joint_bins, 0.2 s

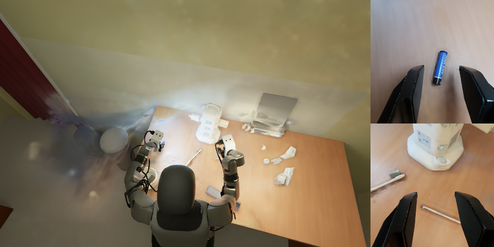R joints -43 -24 -9 -18 -39 85 76, 348 -191 152, 68 28 -68, 38 -93 -1, 38. L joints -60 40 -36 33 -41 46 -9, 418 149 39, 61 -25 -75, -43 -90 -5, 36. Camera -128 -25 1074, 56 3 -83, 5 -100 0

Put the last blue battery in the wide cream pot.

128 128 128 128 128 128 128 121 126 120 124 147 134 115 124 115
